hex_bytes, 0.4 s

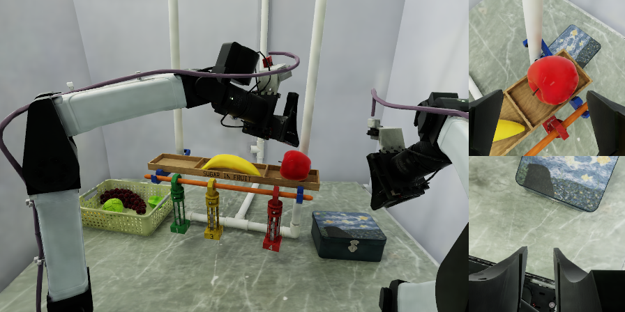R 320 287 491, -17 74 65, 97 -1 26, 25. L 109 168 589, 76 38 53, 59 -7 -80, 88. Camera 520, 0 35 94, 100 0 0

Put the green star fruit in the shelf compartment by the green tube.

800800800800800800B6F7CC5B767A93B817618015
